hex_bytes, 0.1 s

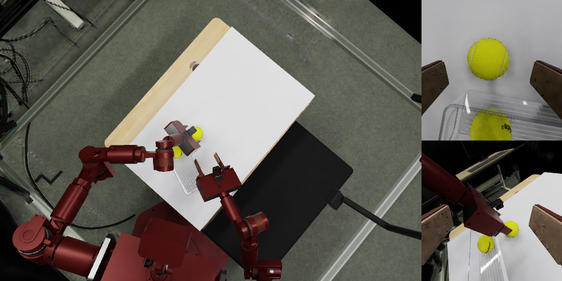R -14 1275 70, -42 31 85, 88 36 31, 74. L -81 1437 184, 27 93 23, 64 -1 -76, 74. Camera 1535, 0 99 11, 100 0 0

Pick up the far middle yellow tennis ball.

8008008008008008000008047E9836800800800000
